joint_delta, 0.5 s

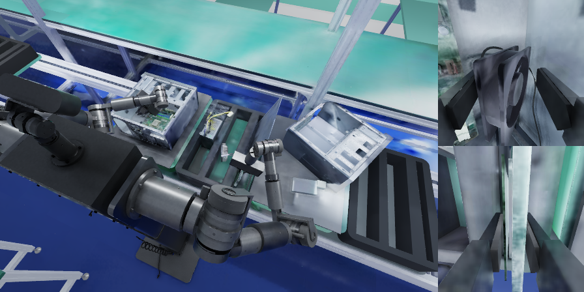R joints 127 -50 -113 -103 60 111 33, 366 -372 155, 8 15 -98, 0 -99 -15, 15. L joints -129 -97 149 -64 -4 121 132, 530 327 162, 1 62 -78, 0 78 62, 45. Camera -98 -430 1130, 49 19 -85, 37 -93 0

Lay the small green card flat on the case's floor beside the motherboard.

R581497550463564620545494 L489458490503510536498501
